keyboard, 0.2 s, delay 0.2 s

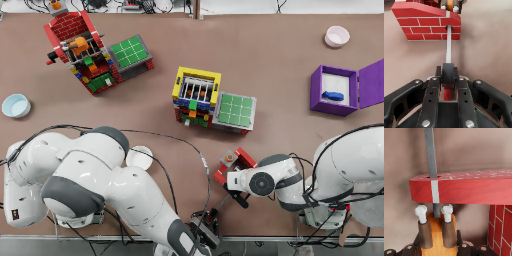R 231 1030 119, 6 98 16, -71 -7 70, 45. L 91 1027 -26, 53 59 61, 74 4 -67, 19. Camera 1063, 0 95 32, 100 0 0

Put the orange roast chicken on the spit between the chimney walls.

R> x40 L> d1 x19
